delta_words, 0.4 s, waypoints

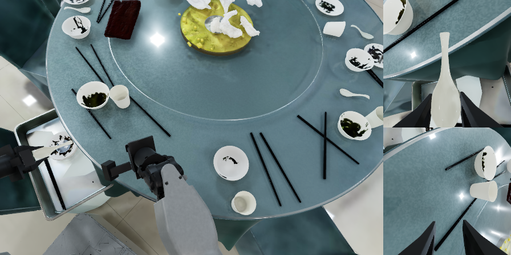R -136 613 201, -49 70 52, -17 -66 73, 32. L -437 681 201, 43 69 58, 35 46 -81, 33. Camera 737, 5 91 40, 100 -5 0

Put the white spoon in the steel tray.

R right 124 down 13 near 37 tipnear 6 cw 24 tipright 10 open 2 L left 59 down 104 near 14 tipnear 6 ccw 7 tipleft 9 close 33
